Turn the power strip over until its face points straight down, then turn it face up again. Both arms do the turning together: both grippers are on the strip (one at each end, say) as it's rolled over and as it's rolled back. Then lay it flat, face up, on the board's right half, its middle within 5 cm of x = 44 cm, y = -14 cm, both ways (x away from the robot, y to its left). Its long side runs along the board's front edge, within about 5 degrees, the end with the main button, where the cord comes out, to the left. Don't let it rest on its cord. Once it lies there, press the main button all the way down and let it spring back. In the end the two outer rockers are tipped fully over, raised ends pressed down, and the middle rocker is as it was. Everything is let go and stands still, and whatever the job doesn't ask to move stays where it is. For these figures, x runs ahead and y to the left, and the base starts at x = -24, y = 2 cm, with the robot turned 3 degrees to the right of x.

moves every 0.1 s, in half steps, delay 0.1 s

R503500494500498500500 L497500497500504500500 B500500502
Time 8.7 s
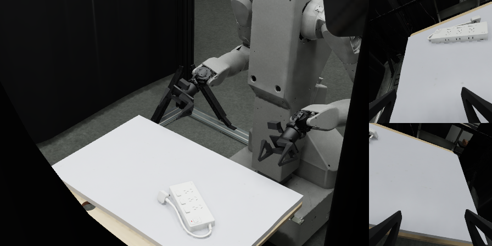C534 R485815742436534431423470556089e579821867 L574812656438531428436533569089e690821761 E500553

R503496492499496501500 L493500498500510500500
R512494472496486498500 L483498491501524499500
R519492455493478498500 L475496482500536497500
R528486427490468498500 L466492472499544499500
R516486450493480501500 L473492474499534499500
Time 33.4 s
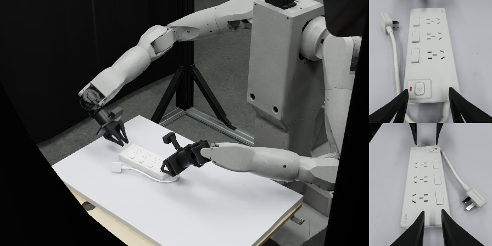C534 R447821696563558448435502424004e477774810 L485825670442565549564499577039e621814646 E500553

R523500457506498508500 L469472490501498506460
R524508455505498507500 L468478489501498506476
R519508467503498505500 L474488491
R514508473 L478492492
R510502482500498503500 L481488492
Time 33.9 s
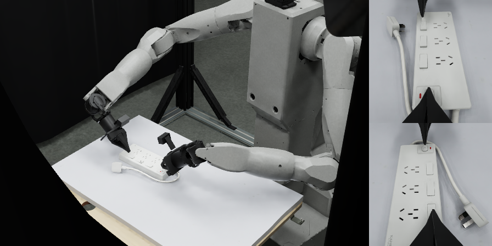C534 R452825688560564451436502423000e476775806 L480826669442565549564498577000e618814646 E500553

R505498488 L484484492
R502494494 L486480491
R499492494 L489476491498500506500
R501492496 L489476491498500506500
R501492496 L489476491
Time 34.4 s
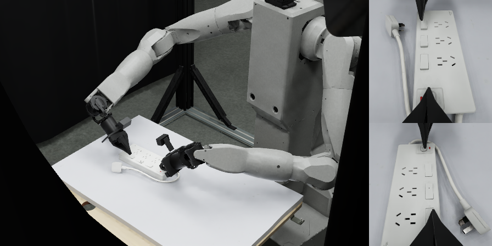C534 R452825687559565452436502423000e476775805 L479827669442565550564499577000e617814647 E500553

R501492496 L490478490
R500494497 L492482494
R500496497 L495490496
L498492496
L500496497
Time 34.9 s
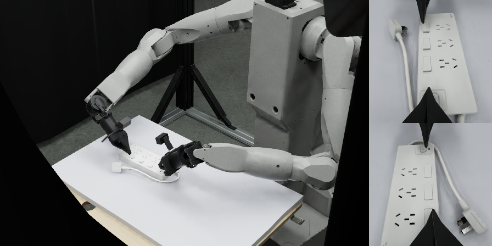C534 R452825687559565452436502423000e476775804 L478825668441564549564500577000e616814646 E500553

hold
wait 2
L506502502500498500500
L513506506500496500500
L516512508
L521526509503496497500
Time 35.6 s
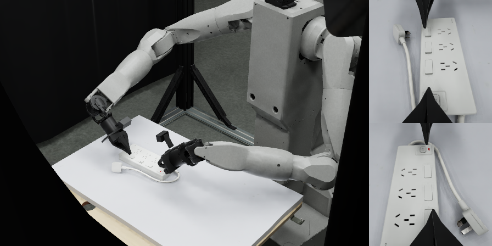C534 R452825687559565452436502423000e476775804 L479823669439563548563502578000e617814647 E500553

L517528504
L513528503
L507522501
L503520500
L504522501
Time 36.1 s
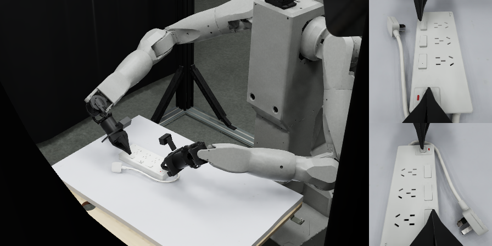C534 R452825687559565452436502423000e476775804 L480827670439563548562501578000e620816648 E500553

L504524501
L506522499
L504518498
L505518497
L505518497
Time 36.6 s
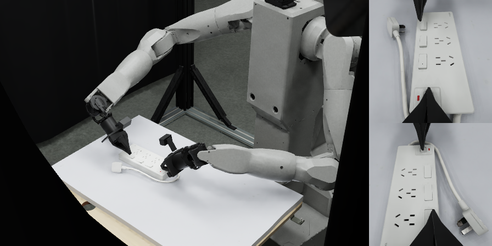C534 R452825687559565452436502423000e476775804 L480827670438562548562501578000e620816648 E500553

L504516498
L504514498
L504514498
L504514498
L504514498
L504514498
L504514498
L504514498
L503514500
L504514498
L504512498
L504512498
R502498501 L504492498
R503500500 L504472498
R506500502500498500500 L497458500
R509500502500496500500 L489444504
R509500502 L467444515
R510500503500494500500 L451450525
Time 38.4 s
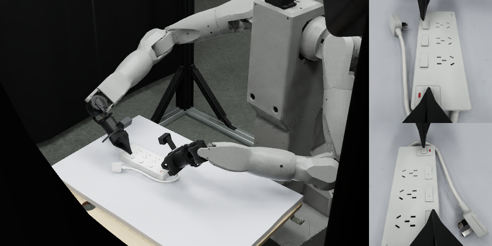C534 R453824687560564452437501423000e476775804 L480824669439565546560499580000e617815648 E500553

R509502502 L445464535
R507502501 L448476535
R506502499 L464488522
L477494512
R502506501 L488500508
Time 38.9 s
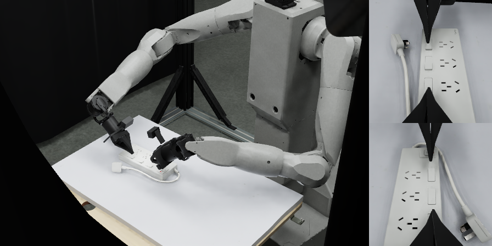C534 R454824687561564454439501421000e476775804 L470823675440564547561499579000e609814651 E500553

R502510501 L493506505
R502514501 L496504505
R503518500 L498504506
R502520501 L498506509
R503522500 L498506509
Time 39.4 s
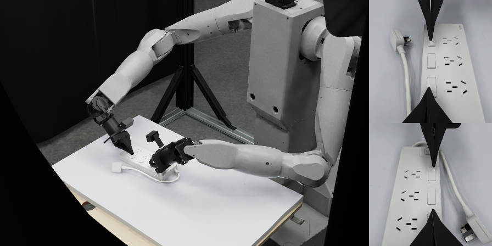C534 R454826686561564454439501421000e476775803 L470827673439564546561500580000e609815652 E500553

R504524501 L498504509
R503524503 L498506509
R503522503 L501508508
R503522503 L501512508
R505522504 L501512508
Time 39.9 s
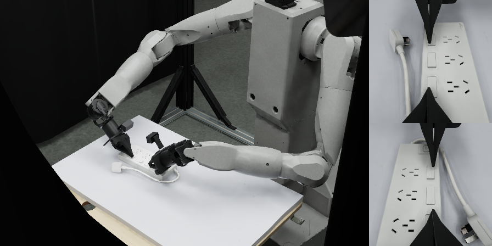C534 R454828686561564453439500421000e476776803 L469828674438563547561501579000e609815652 E500553

R506520505 L502510507
R506518505 L504510508
R506518505 L504510508
R506520505 L504510508
R506518505 L504510508
R505518504 L504510508
R505516504 L504510508
R505518504 L504510508
R505518504 L504510508
R505516504 L502510507
R505516504 L504510508
R505518504 L504510508
R505516504 L504510508
R505516504 L502510507
R505518504 L502490507
R505518504 L504468508
R505516504 L504460508
R505516504 L498452509
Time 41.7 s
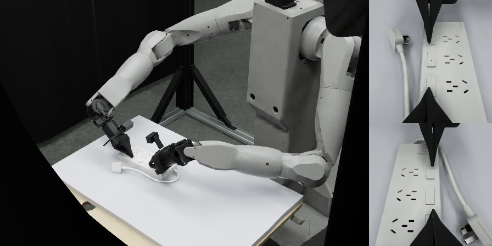C534 R454828686561564453439500421000e477776803 L470827674439564546560499580000e609815652 E500553

R505516504 L496456507
R505518504 L495458506
R505518504 L498470506
R505518504 L498478506
R503518505 L498486506
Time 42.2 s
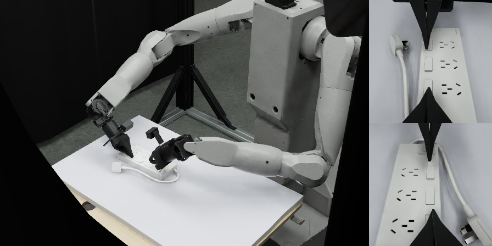C534 R454828686561564453439500421000e477776803 L470824675439565546560500580000e608815652 E500553

R505516504 L498490506
R505516504 L498494506
R503516505 L498496506
R505516504 L498502506
R505518504 L499506507
R505518504 L499506507
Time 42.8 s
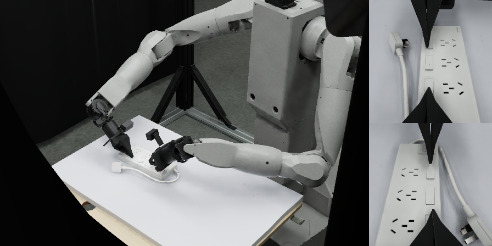C534 R454828686561564453439500421000e477776803 L470827675439564546561500580000e609815652 E500553

R505516504 L499506507
R505516504 L498504506
R505518504 L498506506
R505518504 L498510506
R505516504 L501512506
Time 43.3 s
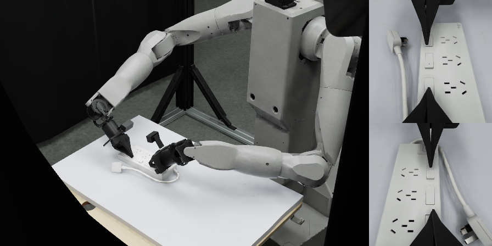C534 R454828686561564453439500421000e477776803 L469828675438563547561501579000e609815652 E500553

R505518504 L501512506
R505516504 L502512507
R505516504 L502512507
R505518504 L502512507
R505516504 L502512507
R505516504 L502512507
R505518504 L502512507
R505518504 L502510507
R505516504 L502512507
R505516504 L502512507
R505518504 L502512507
R505518504 L502510507
R505518504 L502512507
R505506504 L501502506
R506498505 L502492507
R502480507 L505474504
R498464509 L506458502
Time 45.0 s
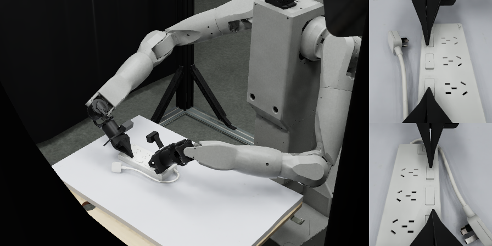C534 R455828686561564454439501421000e476776803 L469828675439564546560500580000e610815652 E500553

R487446513500498500540 L511438496500502503540
R475434518500500500540 L517426488499502504540
R461426520497502500540 L524424481499502504540
R454426522496502502540 L526426472499502504540
R461442522499500502540 L525440476500502503540
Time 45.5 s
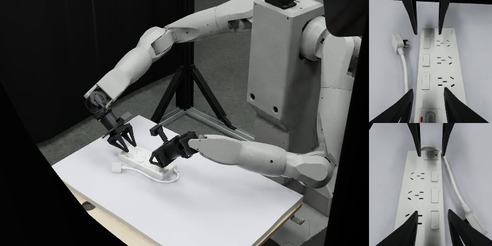C534 R451818690562564455440502420057e475773805 L475818672439565546560500580056e612814648 E500553

R468454520499500502533 L524452481500504503533
R477464512497500500517 L518462491500504503517
R482470509497500500506 L512468495500502503506
R487478503 L503472500
R492480501e493484502 L501476506
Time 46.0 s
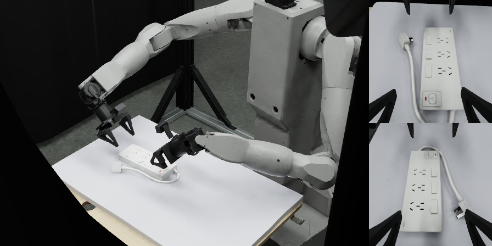C534 R447814693562565456440502420089e474770807 L479813668439565546560500580088e615812645 E500553

R493482499e493484502 L501478506
R492480501 L501478506
R491480498 L499480504
R493482499 L499480504
R496486499 L499482502
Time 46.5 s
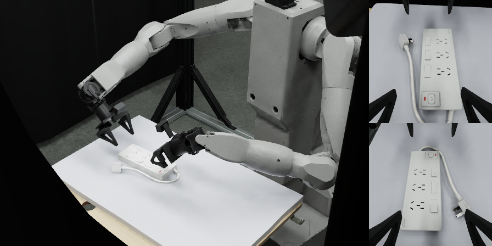C534 R447813693562565456440502420089e473768807 L479812669440565547561500579088e615812644 E500553

R497490500 L499488502
R497494500 L500494500
R500498500
hold
hold
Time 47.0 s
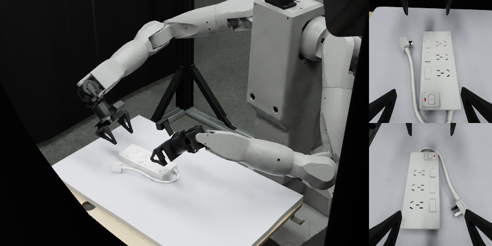C534 R446811693562565455440502420089e473768807 L479811669439564547561500579088e614812644 E500553

hold
hold
hold
hold
hold
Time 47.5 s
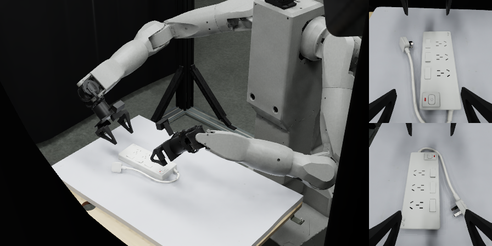C534 R446811693562565455440502420089e473768807 L479811669439564547561500579088e614812644 E500553

hold
hold
hold
hold
hold
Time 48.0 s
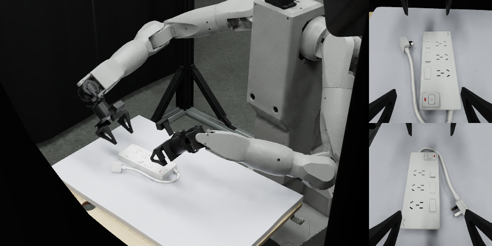C534 R446811693562565455440502420089e473768807 L479811669439564547561500579088e614812644 E500553

done
